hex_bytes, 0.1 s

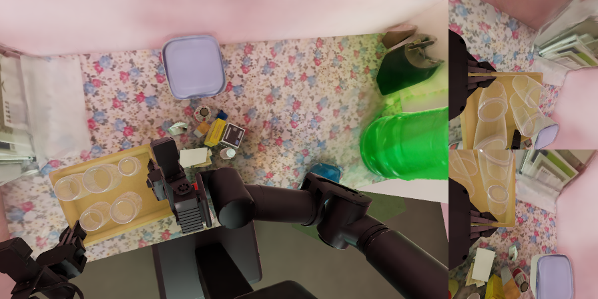R -25 663 -4, -33 85 41, 91 17 37, 5. L -211 672 -163, 3 84 54, 92 -23 32, 6. Camera 782, 24 97 5, 97 -24 0

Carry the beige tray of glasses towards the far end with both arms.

8148107FA7FC807802FFF8148167FD7F8809802FFF
